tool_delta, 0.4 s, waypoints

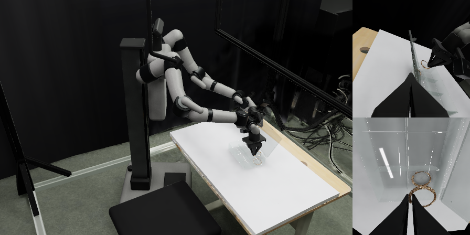R 395 1151 1358, 9 99 -8, 93 -5 35, 6. L 462 1101 1535, 20 11 -97, -88 -42 -23, 0. Base. Camera 1220, 0 56 83, 100 0 0

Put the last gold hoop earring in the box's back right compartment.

R500503500500500500494 L500500500500500500500
